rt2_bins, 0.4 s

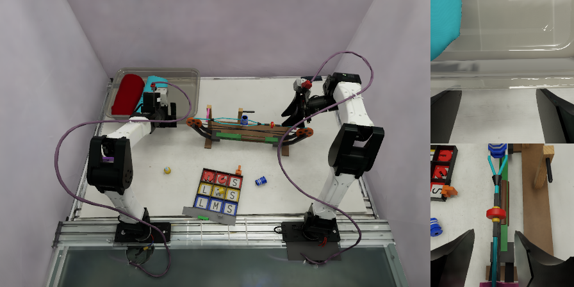R 363 -221 210, 8 92 -39, 99 -13 -10, 43. L 450 260 81, 70 -4 -72, -5 -100 0, 79. Camera -172 23 944, 51 2 -86, 0 -100 -2

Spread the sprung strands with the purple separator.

0 128 128 128 128 128 128 120 123 129 130 129 129 129 135
